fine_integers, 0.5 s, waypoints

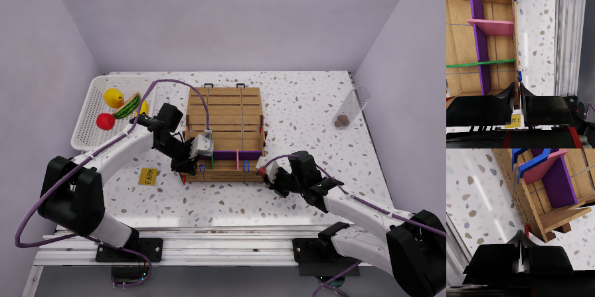R 209 -138 30, 37 63 -68, 91 -39 13, 0. L 234 106 98, -11 -66 -75, -99 2 13, 12. Camera -118 14 850, 50 0 -87, 0 -100 0
20873,-13804,2981,-21351,-14984,-10351,0,23373,10648,9795,17839,-17345,5410,1241

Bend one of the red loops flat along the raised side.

22213,-12693,3636,-18024,-17406,-10007,0,23298,10854,9529,17980,-17387,5226,1240
